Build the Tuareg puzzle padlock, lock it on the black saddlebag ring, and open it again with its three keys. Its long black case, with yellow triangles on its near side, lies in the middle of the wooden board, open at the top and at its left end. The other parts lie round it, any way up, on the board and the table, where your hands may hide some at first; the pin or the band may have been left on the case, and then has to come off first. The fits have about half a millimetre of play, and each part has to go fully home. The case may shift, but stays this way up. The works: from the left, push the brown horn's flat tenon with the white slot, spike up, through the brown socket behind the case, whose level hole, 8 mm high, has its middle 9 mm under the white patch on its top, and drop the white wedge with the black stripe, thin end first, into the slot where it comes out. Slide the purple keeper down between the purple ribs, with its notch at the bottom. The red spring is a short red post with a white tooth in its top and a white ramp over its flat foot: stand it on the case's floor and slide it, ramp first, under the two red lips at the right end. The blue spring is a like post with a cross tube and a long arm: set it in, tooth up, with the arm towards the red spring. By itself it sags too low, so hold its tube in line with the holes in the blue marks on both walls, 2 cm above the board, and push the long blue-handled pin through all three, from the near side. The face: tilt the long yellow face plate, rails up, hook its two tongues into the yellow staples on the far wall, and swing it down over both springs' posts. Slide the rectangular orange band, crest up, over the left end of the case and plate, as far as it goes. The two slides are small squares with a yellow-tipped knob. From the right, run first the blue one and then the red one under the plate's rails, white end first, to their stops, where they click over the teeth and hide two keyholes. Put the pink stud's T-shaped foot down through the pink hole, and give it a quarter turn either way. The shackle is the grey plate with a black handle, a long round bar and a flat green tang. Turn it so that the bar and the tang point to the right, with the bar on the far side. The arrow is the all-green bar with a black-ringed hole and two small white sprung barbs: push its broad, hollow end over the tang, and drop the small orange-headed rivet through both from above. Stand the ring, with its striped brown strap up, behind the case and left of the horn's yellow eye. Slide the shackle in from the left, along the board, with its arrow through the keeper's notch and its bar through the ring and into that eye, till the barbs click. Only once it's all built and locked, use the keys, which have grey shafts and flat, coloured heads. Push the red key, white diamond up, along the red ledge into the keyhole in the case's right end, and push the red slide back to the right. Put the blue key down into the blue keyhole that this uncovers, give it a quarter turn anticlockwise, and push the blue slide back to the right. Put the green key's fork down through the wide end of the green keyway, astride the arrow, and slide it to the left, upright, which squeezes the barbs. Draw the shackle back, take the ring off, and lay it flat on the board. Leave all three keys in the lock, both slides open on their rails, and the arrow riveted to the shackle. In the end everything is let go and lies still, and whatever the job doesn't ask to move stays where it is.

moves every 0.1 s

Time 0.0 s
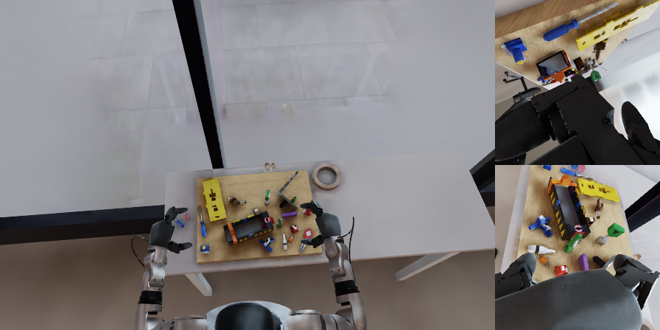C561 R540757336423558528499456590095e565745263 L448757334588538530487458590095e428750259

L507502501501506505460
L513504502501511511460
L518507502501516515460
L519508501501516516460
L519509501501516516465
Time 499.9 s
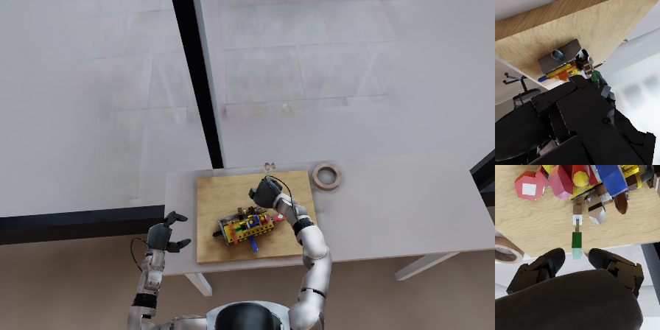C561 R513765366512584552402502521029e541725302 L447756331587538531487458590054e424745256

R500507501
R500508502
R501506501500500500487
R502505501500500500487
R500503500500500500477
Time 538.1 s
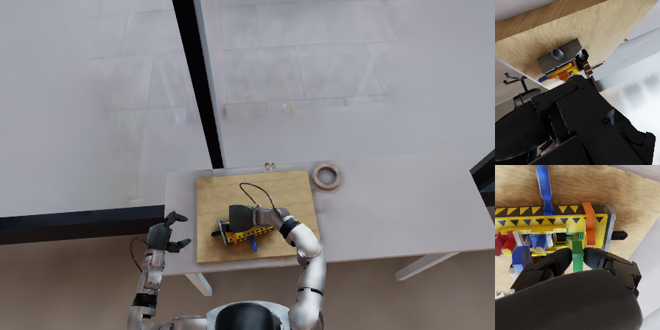C561 R487767339483596523406491467011e537724303 L447756331587538531487457590054e424745256

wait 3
R499500498499500501493
R498500498499500502493
R498500498
R498500498
R499500498
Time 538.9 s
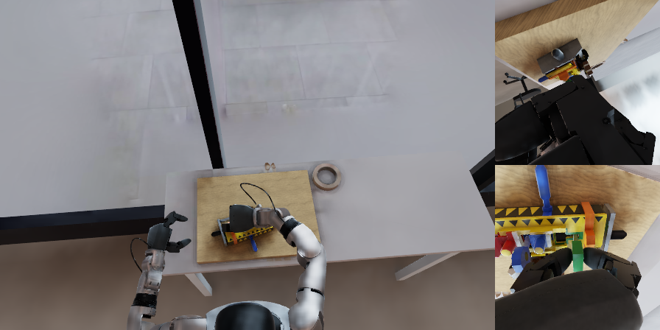C561 R486767339482596523406490468011e538725303 L447756331587538531487457590054e424745256

R499500498
hold
hold
hold
R501500500499499500522
R502499501500499500522
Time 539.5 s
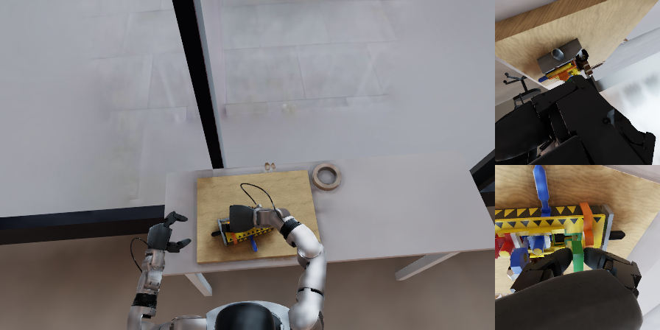C561 R486767338480596521406488467014e538725303 L447756331587538531487457590054e424745256

R503499502500500500514
R503498505502501500511
R503498505502501499508
R503499505502501499507
R503499505502501499506
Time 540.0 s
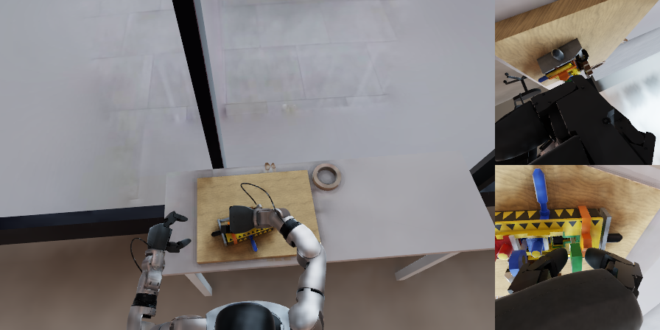C561 R486767338480596520407487466022e537725303 L447756331587538531487457590054e424745256

R503499505502501499505
R502498504501501499505
R501498503501501499505
R501498502501500500505
R500499501500500500505
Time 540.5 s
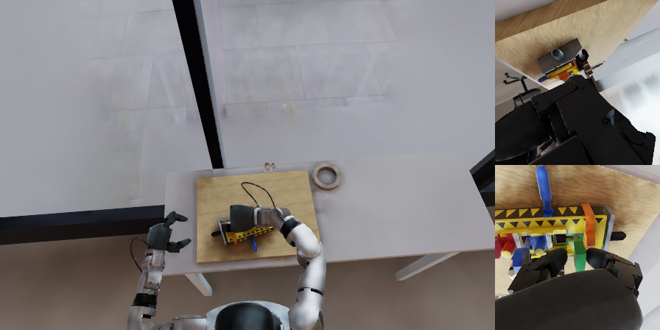C561 R487767339481596521406489467023e537725303 L447756331587538531487457590054e424745256

R500499501500500500505
hold
hold
hold
R502488498 L508508502494497503472
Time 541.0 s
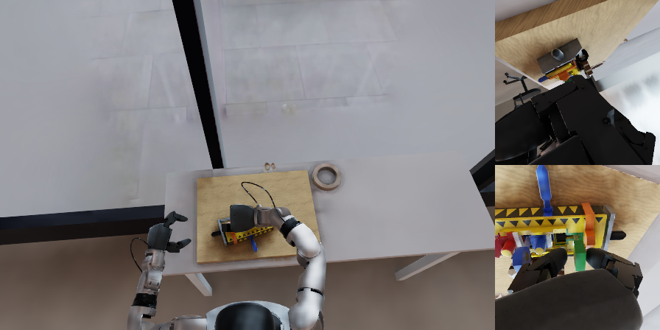C561 R487767339481596522406489467023e538724303 L447757331587539531487458590052e424746257

R504475498 L516516503488495506472
R509470495497505505535 L522522504484493508481
R512473494494510509535 L522523505484492509492
R515479494491514513528 L522524504483492509500
R515482495490515514518 L521525503483492510500
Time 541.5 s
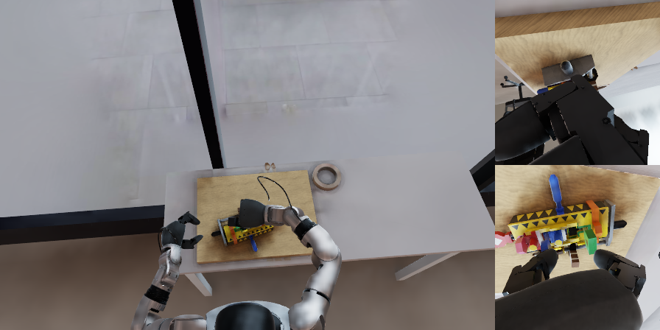C561 R494757338477596518404480481048e548722300 L456765334580553529481478596031e427747263

R516484496490516515512 L520525503483492510500
R517484497491516514509 L520525503483492510500
R517485497491516514507 L520525503483491511500
R517485497491517514506 L519526502483491511500
R518486497491517514505 L509518501489494509500
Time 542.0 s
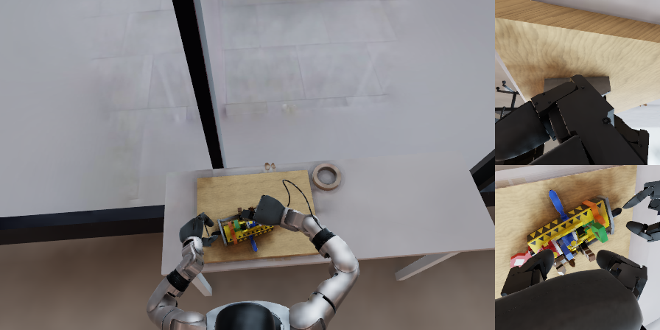C561 R504752337463592512408462510054e559723293 L466774335570568522472499596031e434750275

R518487497491517514505 L500510500495497506500
R519489498491517514505 L497503500499499503500
R519491498491517514505 L499499502
R519492498491517514505 L499499502
R519493498491517514500 L500499502
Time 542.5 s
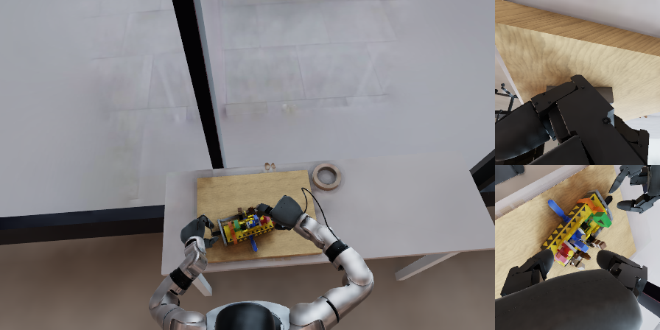C561 R513750336449586510423450540054e567723285 L466776335568571520470501595031e436750277

R520495498491517514500 L500498502
R520497498492517514500 L500498501
R521500499492517514500
R521501499492517513500
R522503499491517513500
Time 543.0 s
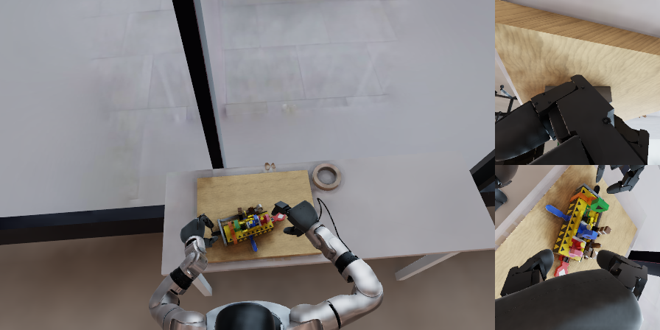C561 R523751335437576513447445565055e571722278 L466776335567571521470501595031e436750277

R522505498491517513500
R522506498491517513500
R523507498492517512500
R521506499492516511500
R519506499493514510500
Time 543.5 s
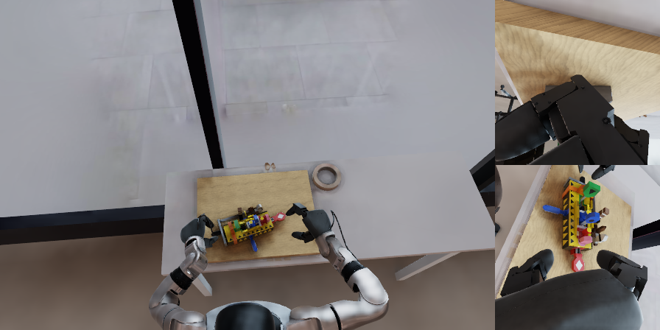C561 R532754334428566520476449582055e573722272 L466776335567571521470500595031e436750277

R516505499494512508500e502504490
R511503499497508505500
R509501500498507503500
R507501499498505503500
R509503498497506504500
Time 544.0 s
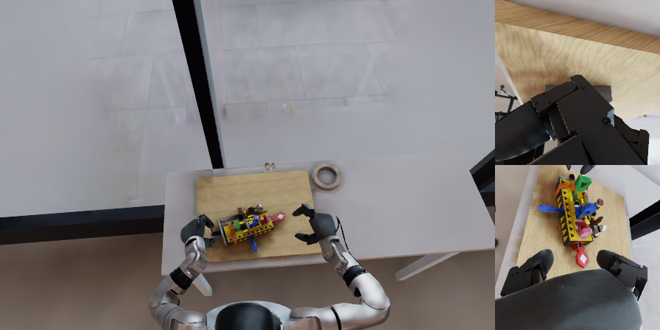C561 R536756334425561525490452587055e573723270 L466776335567571521470500595031e436750277

R510503498497506504500
R511503499497507503500
R510503499497506503500
R508502499498504501500
R505501499
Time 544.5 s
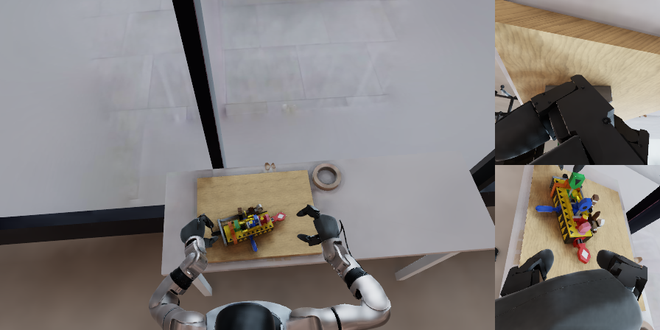C561 R538757334424558528498455590055e574723269 L466776335567571521470500595031e436750277

R504501499
R503501499
R503501499
R503501499
R502501499
hold
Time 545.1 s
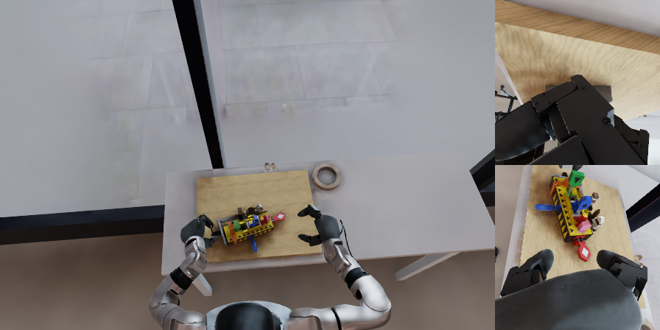C561 R539757334424559528499456590055e574723269 L466776335567571521470500595031e435750276

hold
hold
hold
R493499500503494495468 L492492499506503497530
R485497500506488490468 L485484497512505495530
R479497501507483487478 L482478496516508492523
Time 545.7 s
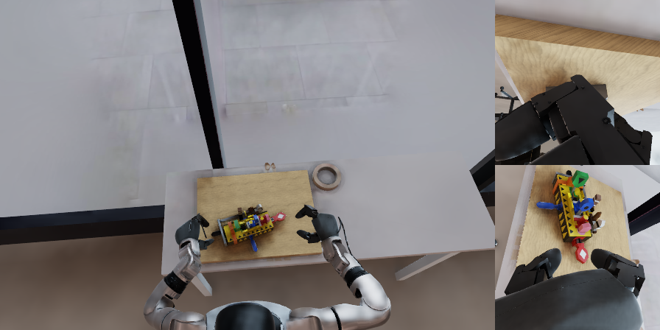C561 R537755334427563526489451587034e573723270 L461774334569568524473494596045e432749272

R477499500506482486489 L484475496517509490515
R477500500506483486500 L483473497517509489511
R479499500507484486500 L483473497517509489508
R478500500507483486500 L481473498518509489507
R477499500507483485500 L479474497517508490506
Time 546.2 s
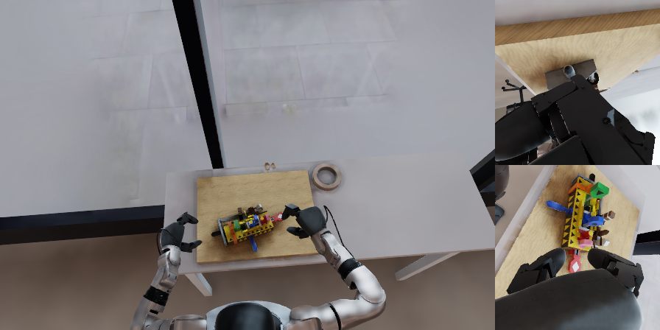C561 R527754335436575516457448574028e572724275 L453764332580552529483473595053e425747260

R477499500507483485500 L479474496517508490505
R479500500506483485500 L478473496517508490505
R478501500506483486500 L485482497512505493505
R478502500506483486500 L491491498506502496505
R479502501507483485500 L497497499
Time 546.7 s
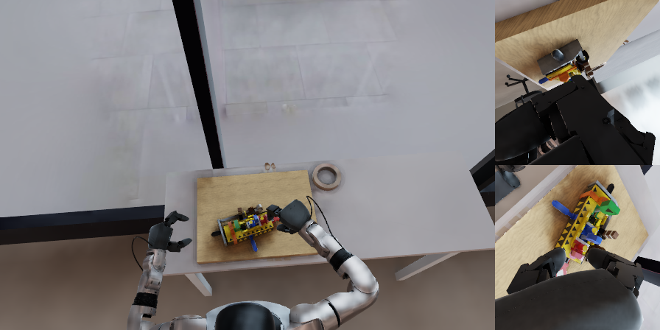C561 R517753335450586511430452553028e568724281 L447756332587540530489457590053e424745256

R479502501507483485500 L497499499
R479503501507483485500 L497500499
R479504500507483485500 L497500499
R479505501507483485500 L498500499
R479505501507483485500
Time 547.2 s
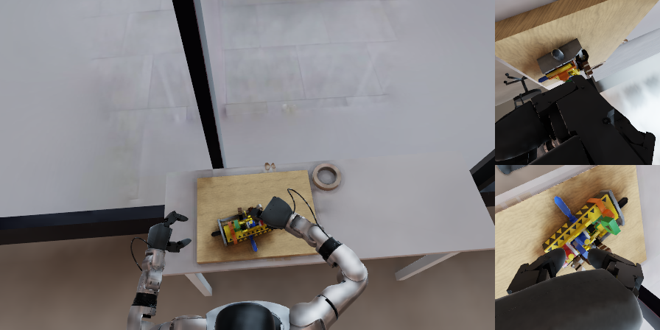C561 R507754336466594511410465527028e563724289 L447756331587539530487458590053e424745256

R479506501507484485500
R480506501507484485500
R479507502507484485500
R479507502507483485500
R480507502507483485500
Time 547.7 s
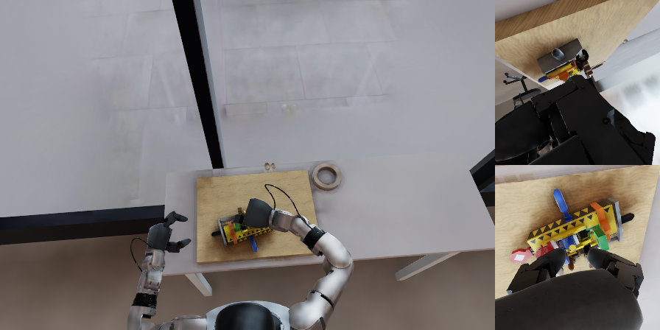C561 R498756336483597516401483500028e554723297 L447756331587539531487458590053e424745256

R481507502507484485500
R482507502507485486500
R484506501506487488500
R487504501505489490500
R492502501503493494500
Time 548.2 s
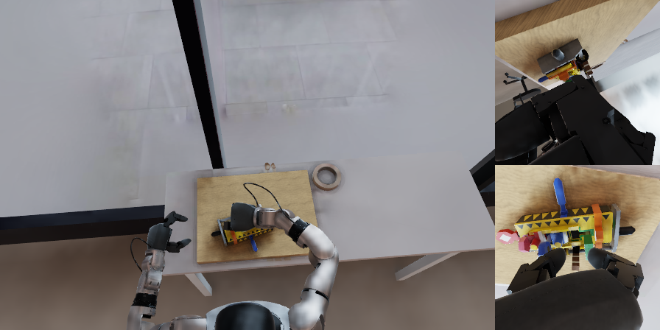C561 R491759336496597523402501479028e545721302 L447756331587539531487458590053e424745256

R493501501503494495500
R492500501503494495500
R490499501504493494500
R490500501503493494500
R490501501503493494500
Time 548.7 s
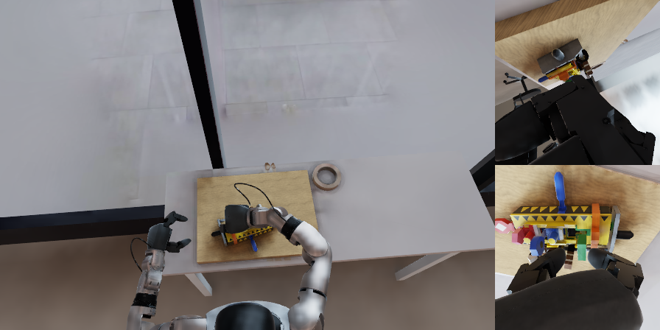C561 R488760337501596526405510471028e541719304 L447756331587539531487458590053e424745256

R492500501503495496500 L501500500
R496499501502497498500
R497498501
R497497500
R497497500
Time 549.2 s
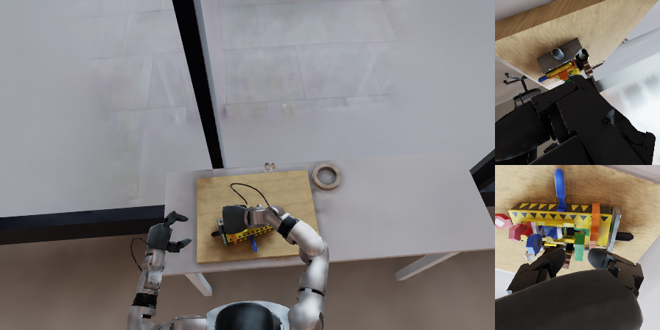C561 R487760337503596528406512468028e539719304 L447756331587538530487458590053e424745256

R497497500
R498498500
R498499499
R498499499
hold
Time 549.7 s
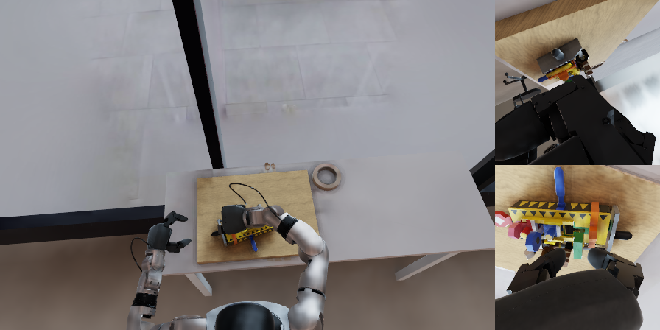C561 R486760337503596529406513467028e538719304 L447756331587538531487458590054e424745256

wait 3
R501505501
R501511503
R501514504
R503515503
R504513502
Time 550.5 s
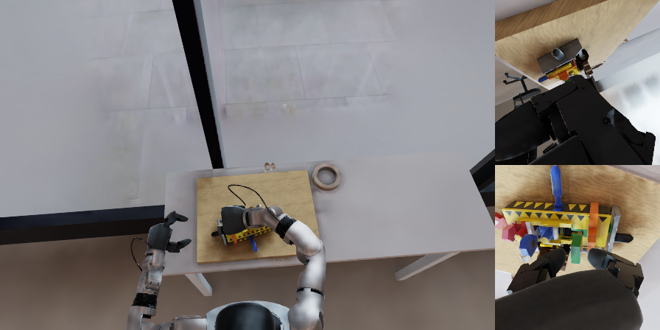C561 R486763338503596529406512467028e537720304 L447756331587538531487458590054e424745256

R503509501
R502509501
R502510501
R503511501
R503509501500501499489
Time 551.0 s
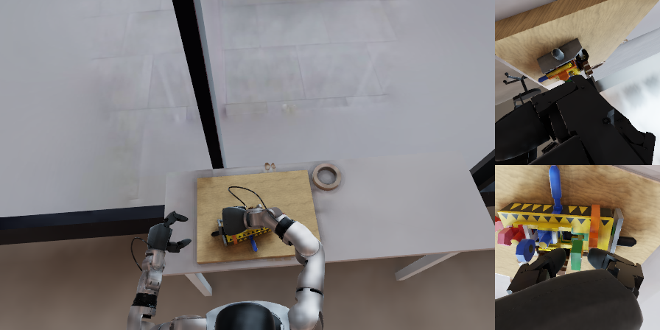C561 R486766338503596529406512467026e536722304 L447756331587538531487458590054e424745256

R502507501500501499489
R502505500500500499478
R502504500499500500482
R502503499499500500491
R502503499499500500493
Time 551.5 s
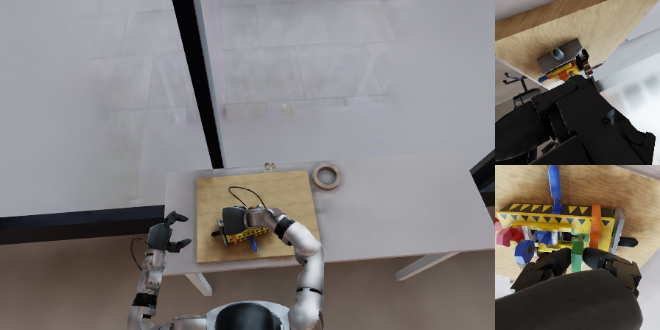C561 R486767338503596529406512468012e536722304 L447756331587538531487458590054e424745256

R501503499500500499493
R502503500500500499493
R502503500
R502503499
R501503499
R501502499
R502503500
R501502499
R504502500499500502493
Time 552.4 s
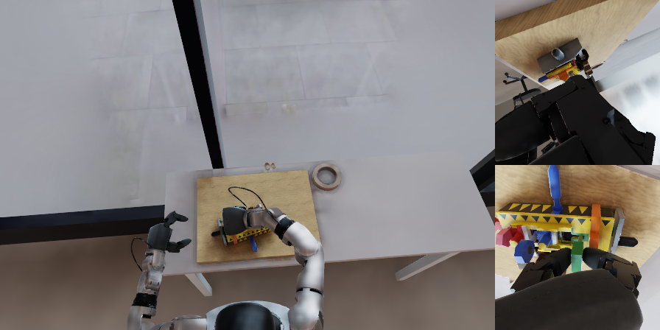C561 R486767338502596529406512467011e536722304 L447756331587538531487458590054e424745256

R506501501498500506493
R508500501497499508493
R508500501497499508493
R506500501498500505493
R504500500
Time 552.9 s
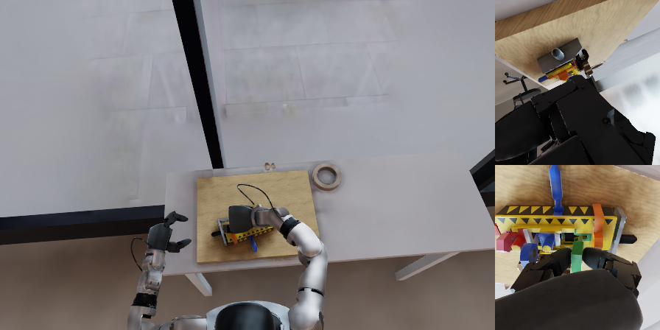C561 R488767339492596526406501467011e538723304 L447756331587538531487458590054e424745256

R502500500
hold
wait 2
R503500500
R505500501
R506499502499499501493
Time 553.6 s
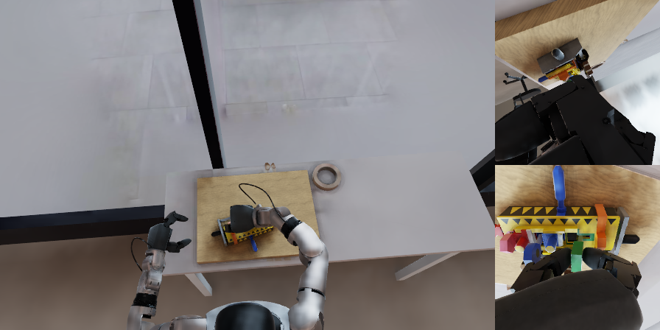C561 R490767339492596526406501467011e539723304 L447756331587538531487458590054e424745256

R507499502
R505499501
R502499501
hold
hold
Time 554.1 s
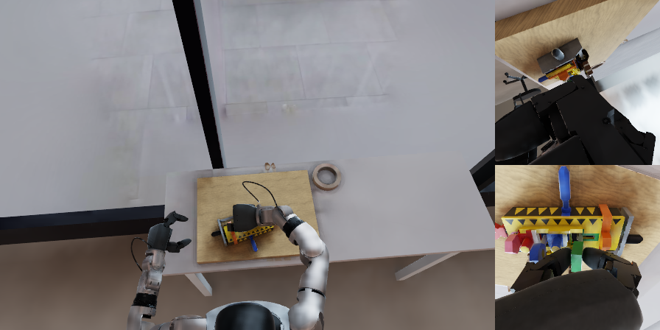C561 R491767340490596525406499467011e539723304 L447756331587538531487458590054e424745256

hold
R497497500500500501493
R495495499
R495495499
R496495500
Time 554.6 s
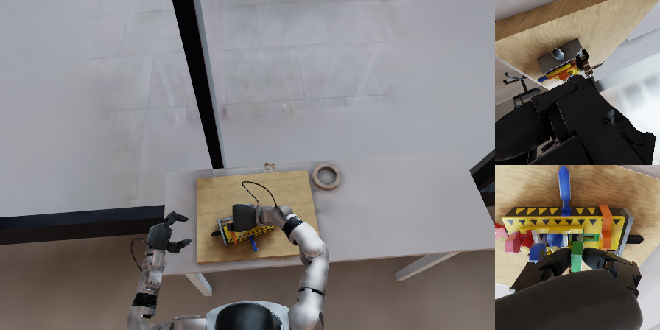C561 R491767340492597524405500468011e539722304 L447756331587538531487458590054e424745256

R496495500
R496495500
R496495500
R496495500
R497496500
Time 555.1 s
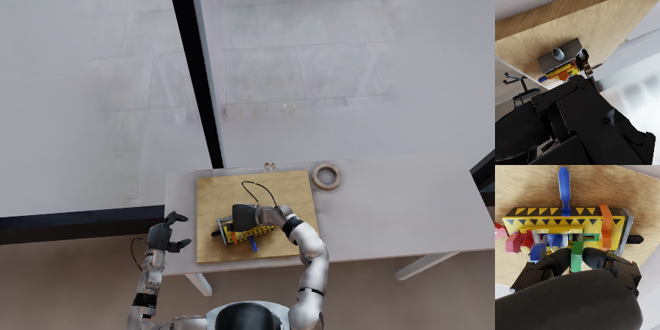C561 R491767340492597524405500468011e539722304 L447756331587538531487458590054e424745256

R497496500
R497497501
R497497501
R498497501
R498497501
R498498501
R498498501
R498498501
R499498501
R499498501
hold
R497499500500500502493
R494500499500500503493
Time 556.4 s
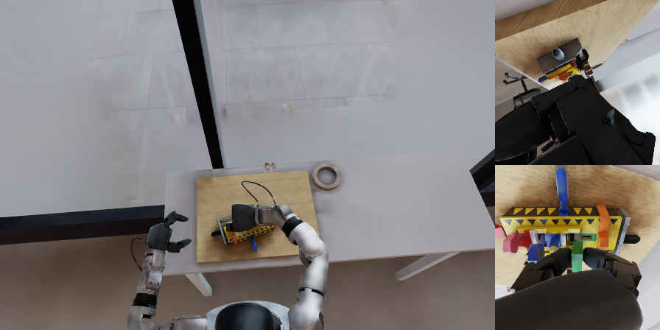C561 R490766339491597524406499467011e539722304 L447756331587538531487458590054e424745256

R495500500
R497501500
hold
hold
hold
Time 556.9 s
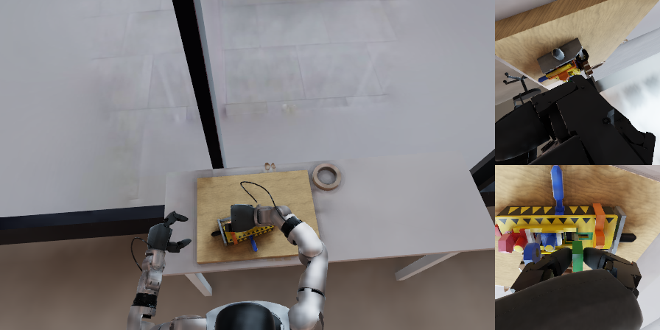C561 R489766339489596524406497467011e538723304 L447756331587538531487458590054e424745256

R497502499499500502493
R495503498
R496503498
R499502499
R501503499
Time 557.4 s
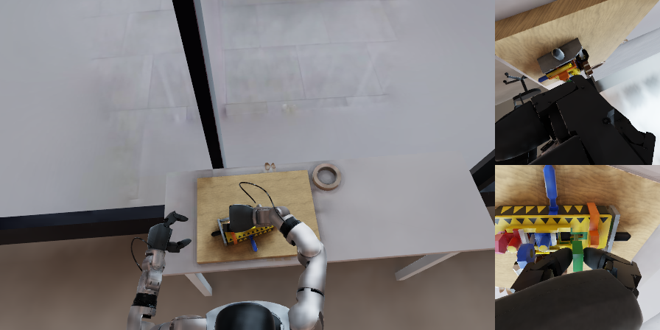C561 R488766339486596523406495466011e538723304 L447756331587538531487458590054e424745256

R501503499
R501502499
R501502499
R501503499
R502503499
R502502500
R502502500
R502502500
R502502500
R501502499
R501502499
hold
R502502500
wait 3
R499501499499500502493
R498502498499500503493
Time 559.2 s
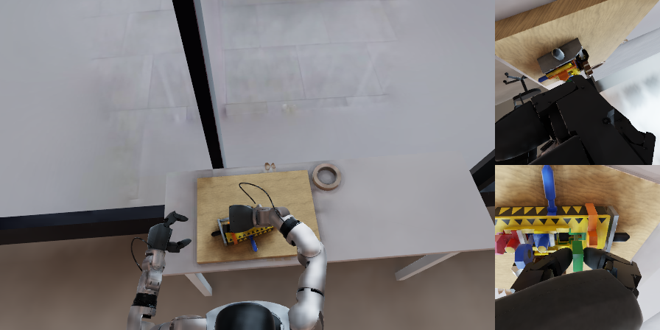C561 R487767339485596523406493466011e538723304 L447756331587538531487458590054e424745256

R498501499
hold
hold
hold
R498500499499500502493
R498500499
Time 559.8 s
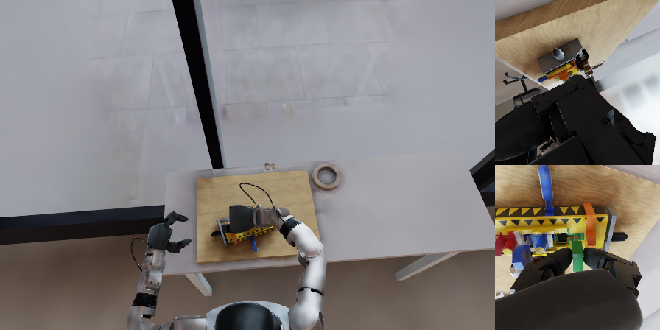C561 R487767338483596522406491467011e538724304 L447756331587538531487458590054e424745256

R498500499
R498500499
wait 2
R498500499499500502493
R498500498499500503493
R498500498
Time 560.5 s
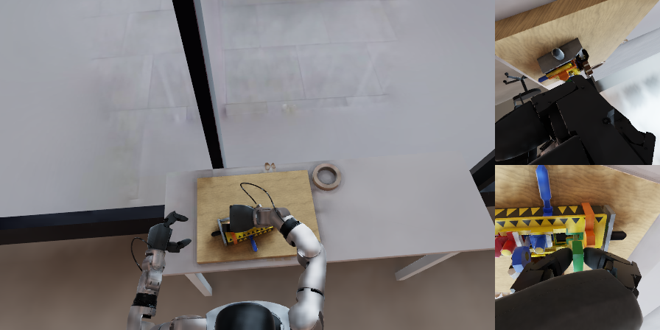C561 R487767339482596522406489467011e538724303 L447756331587538531487458590054e424745256

R498499498
R499500499
R499500498
R499500499
R499500498
R499500499
R499500499
hold
R501499500500500500522
R503499501500500500522
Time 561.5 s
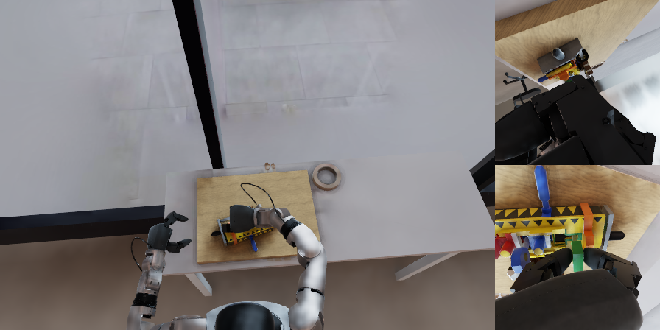C561 R486767338480596521406488467014e538724303 L447756331587538531487458590054e424745256

R503499501500500500515
R504500503501501499511
R504500504501502499508
R504500505501502499507
R504500505501502499506
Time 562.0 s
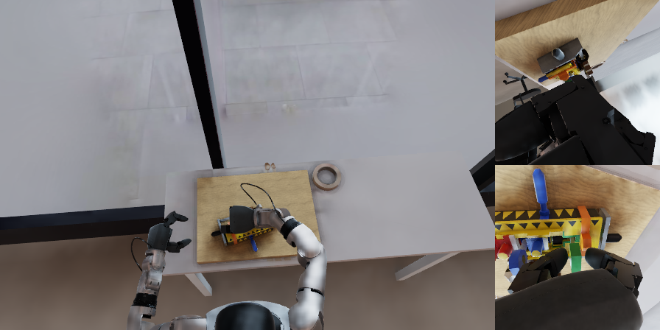C561 R486767338479596520407487466022e538725303 L447756331587538531487458590054e424745256

R504499505501502499505
R503499503501501499505
R502499502501500499505
R501499502501500499505
R500499501501500499505
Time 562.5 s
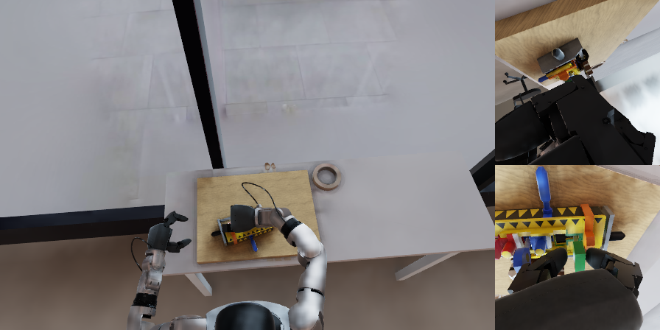C561 R487767338480596521406487467023e538724303 L447756331587538531487458590054e424745256

R500500501500500500505
hold
hold
hold
hold
hold
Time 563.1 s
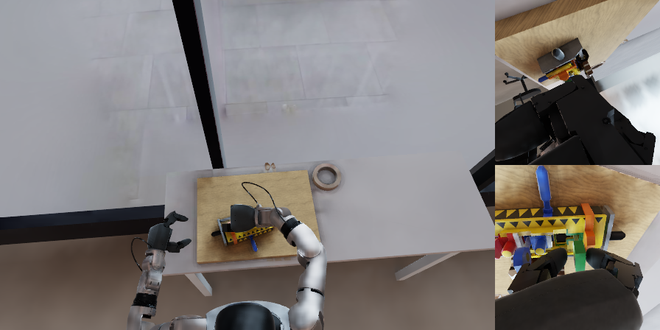C561 R487767338480596521406488467023e538724303 L447756331587538531487458590054e424745256

R502487499 L508508502494498503472
R504475498 L515516503488495506472
R510472496497505504535 L521522504484493508481
R513476494493510509535 L521523504484492509492
R516484494491515513528 L521524504484492509500
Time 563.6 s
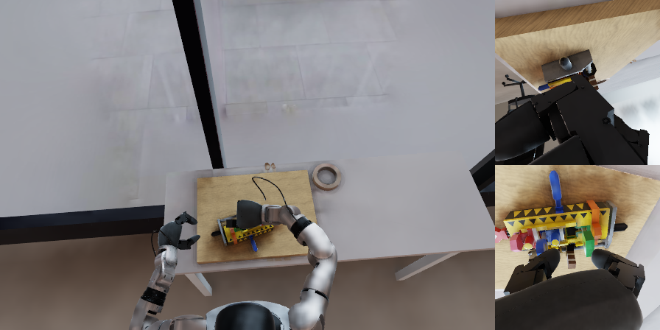C561 R493759338479596519404484476043e546721302 L454763333582550529483473595032e426747261

R516488495490516514518 L520525504483491510500
R516490496490516514512 L520526503483491510500
R517489497491516514509 L519526503483491511500
R517490497491517514507 L518526502483492511500
R518490498491517514506 L518526503483492511500
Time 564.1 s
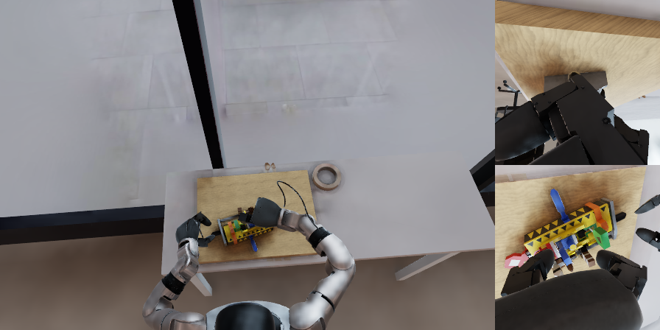C561 R502756337465593512407465504053e557724295 L465772335572565523474495596031e432749273

R518491498490517514505 L509519501489494508500
R519491498490517514505 L501511500494496506500
R519492498491517514505 L496503500499498504500
R519493498491517514505 L498500501
R519494498491517514500 L500499502
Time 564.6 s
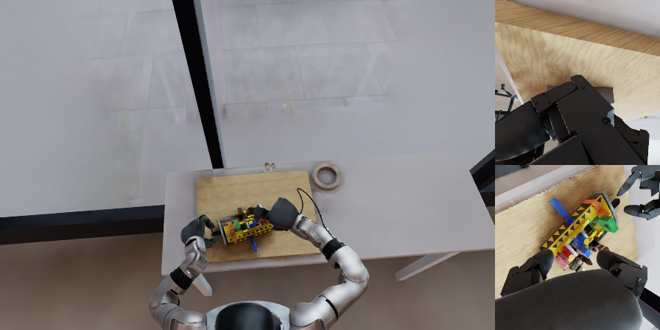C561 R511754336452587510419452534054e565724287 L466776335567571520470502595031e436750277

R520495498491517514500 L500498502
R520496498491518514500 L500498501
R520497499491518514500
R521497499491517514500
R522498499491517513500
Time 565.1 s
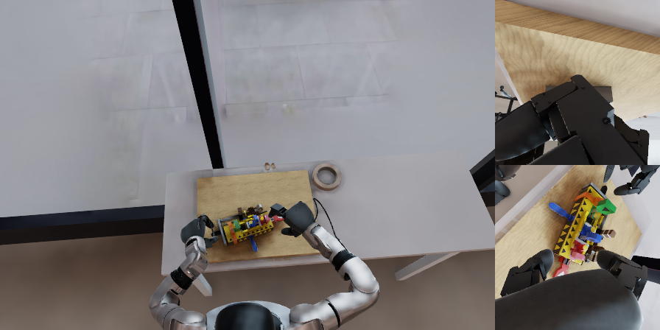C561 R521754335439578512442445560054e569724280 L466776335567572521470500595031e436750277

R522500498491518513500
R521501498491518513500
R522502498491518513500
R523502498491517513500
R522502498492516512500
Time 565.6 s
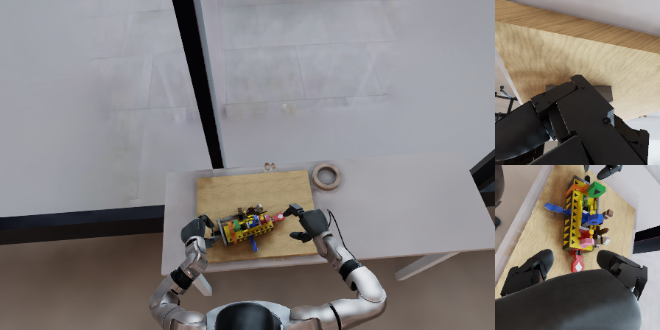C561 R530756334429568519471447580055e572723274 L466776335567572521470500595031e436750277

R519502499493514510500
R515501499494512508500
R510501499496508505500e502503492
R509501498497506504500e502503492
R509501499497506504500
